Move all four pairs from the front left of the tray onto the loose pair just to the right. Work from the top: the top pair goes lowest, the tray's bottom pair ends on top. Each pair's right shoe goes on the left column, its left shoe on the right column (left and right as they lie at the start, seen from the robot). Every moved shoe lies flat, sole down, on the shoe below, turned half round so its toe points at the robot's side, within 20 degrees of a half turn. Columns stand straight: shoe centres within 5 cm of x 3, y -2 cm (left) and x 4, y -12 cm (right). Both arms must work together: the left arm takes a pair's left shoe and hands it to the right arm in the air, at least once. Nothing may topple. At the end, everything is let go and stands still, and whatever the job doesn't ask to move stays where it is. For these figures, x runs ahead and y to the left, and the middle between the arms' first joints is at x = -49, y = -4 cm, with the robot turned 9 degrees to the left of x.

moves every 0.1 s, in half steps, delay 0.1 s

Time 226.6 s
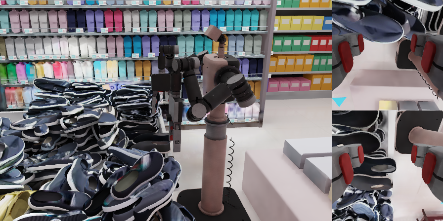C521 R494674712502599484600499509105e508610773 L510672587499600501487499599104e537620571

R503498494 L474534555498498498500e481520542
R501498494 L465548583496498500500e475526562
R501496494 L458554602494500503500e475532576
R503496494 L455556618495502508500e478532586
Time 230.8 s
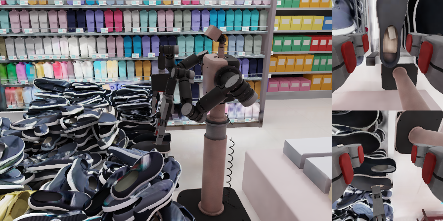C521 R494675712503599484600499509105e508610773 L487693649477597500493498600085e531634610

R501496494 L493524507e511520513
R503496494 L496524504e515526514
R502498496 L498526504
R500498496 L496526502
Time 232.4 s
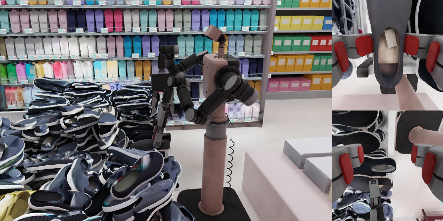C521 R494674712502599484600499509106e508610773 L482705651477597500493498600024e536642613

R501498494 L504476500508504505490
R503498494 L506452501515508510490
R503496494 L510432501509518507490
R501496494 L514418504500526504490
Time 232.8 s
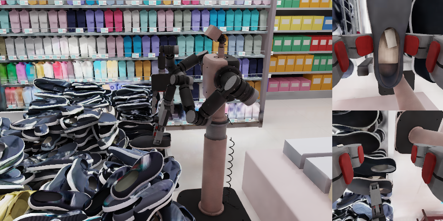C521 R494675712503599484600499509106e508610773 L485697651474596507500492600024e536641612

R501498494 L511430511496530504490
R500498496 L512450517494532503490
R501498494 L510472521496534504490
R503498494 L509490523498538502490
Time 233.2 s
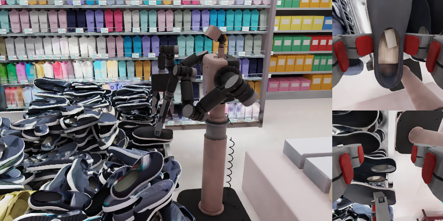C521 R494675713503599484600499509106e508610773 L487685654474596510525496597024e533636613

R503498494 L509496523500538502490
R501498494 L509500523500538502490
R501498494 L509504523500538502490
R502496496 L507502523500538502490
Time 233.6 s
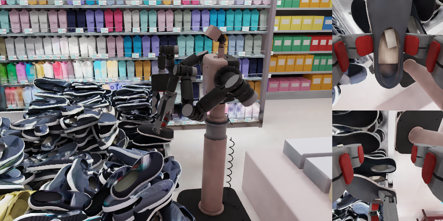C521 R494675713503599484600499509106e508610773 L489685659477596517549497587024e532634611

R502496496 L509502523500536502490
R501498494 L509502525500536502490
R501498494 L509504523500538502490
R503498494 L508502521500536502490
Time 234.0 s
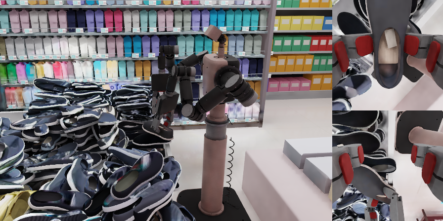C521 R494675712502599484600499509106e508610773 L492686665482595524575498566024e531633608

R501498494 L503500512500520500490
R501498494 L505502513500520500490
R501496494 L508502517500528502490
R503498494 L505500513500522502490
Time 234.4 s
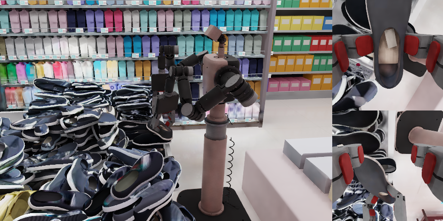C521 R494675713503599484600499508106e508610773 L493686668486595527585498552024e531632607

R502498496 L503502512500520500490
R500498496 L504502515502522500490
R501498494 L507502513502522502490
R503496494 L503500508500514502490
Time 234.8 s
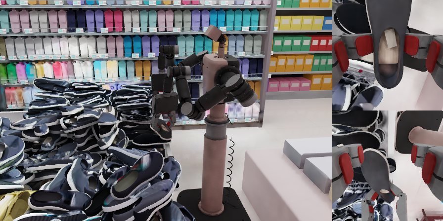C521 R494674712502599484600499509106e508610773 L494687672490595530594499535024e530630606

R503496494 L503500508500512500490
R501498494 L503500510500516500490
R501498494 L503500508500514500490
R501498494 L503498508500512500490
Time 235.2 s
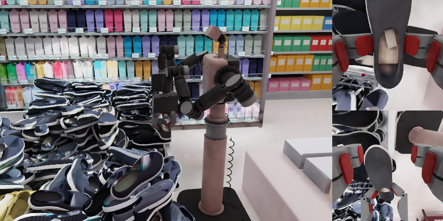C521 R494675712503599484600499509106e508610773 L495687673493595531597499525024e529629607

R503498494 L503498508500512502490
R503498494 L501498506500508502490
R501498494 L504492515500518500490
R500498496 L509484525502528500490
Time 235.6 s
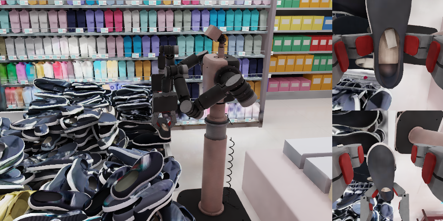C521 R494675712503599484600499508106e508610773 L496686676496595531599499514023e529627607

R502496496 L504488515502516500490
R503496494 L500496504
R501498494
R501498494
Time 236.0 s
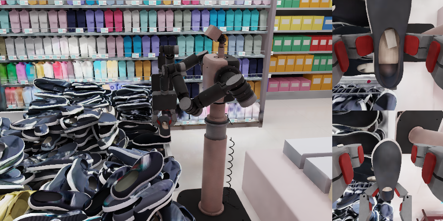C521 R494675712502599484600499509106e508610773 L496685678498595532600499507023e528625609

R501498494
R501498494
R503498494
R503496494
R501496494
R501498494
R502498496
R502498496
R501498494
R501498494
R503498494
R503498494
R501496494
R501496494
R503498494
R501498494
R500498496
R502498496
R503498494
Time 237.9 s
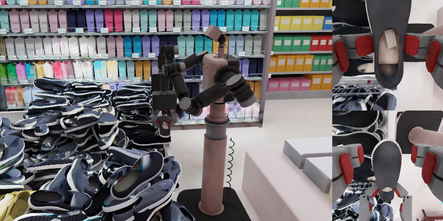C521 R494674712502599484600499509106e509610773 L496685678498595532600499507023e528625609

R501498494
R501498494
R501506490500500504500 L500494502
R501516488501498506500 L500486504498500498490
R502518486502498504500 L499484506
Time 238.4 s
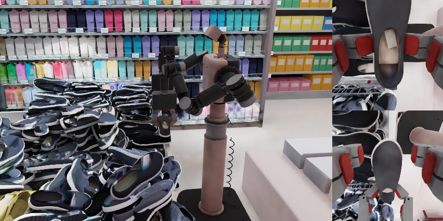C521 R493677712500599485600501509106e509611773 L496683679499595532600499507023e528623610

R502518486501498506500 L499484506498500498490
R501520488e500502502 L500484504
R504520486e498500504 L499484506
R501510492500500500460 L500490504
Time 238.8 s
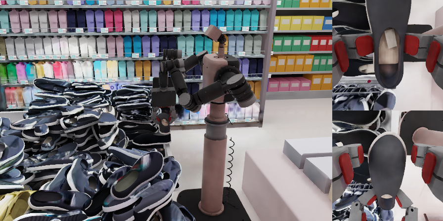C521 R493681710498599485599504510106e509613773 L496680680500595532600498507023e527619612

R501502494500498500460
R501500494500498500460
R501500494500500500460
R501500494498500502460
